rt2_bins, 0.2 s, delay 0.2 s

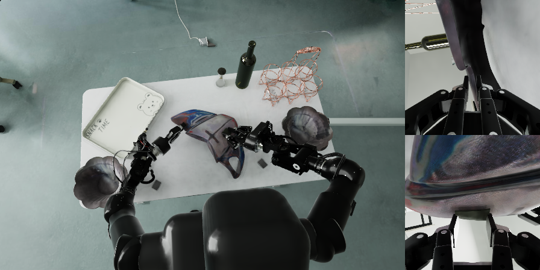R 423 -79 102, 53 70 -48, -67 69 27, 38. L 477 119 76, 67 -71 -19, -3 23 -97, 15. Camera 74 49 1166, 31 -1 -95, -8 -100 -1

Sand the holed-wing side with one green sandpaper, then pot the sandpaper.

0 125 133 130 127 127 134 255 128 128 128 127 129 128 255
